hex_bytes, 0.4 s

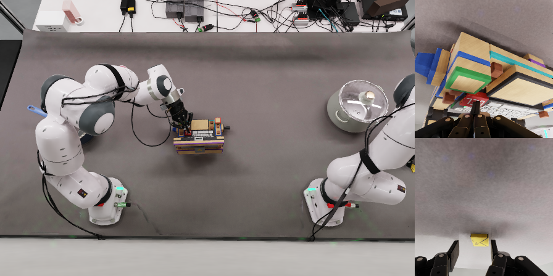R 1020 1192 288, 9 69 -72, 99 3 16, 47. L -111 1146 456, 39 70 -60, 85 -1 53, 1. Camera 1214, -1 94 34, 100 1 0

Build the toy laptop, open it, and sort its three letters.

81B82182A7EC82381179C800800800800800800FFF
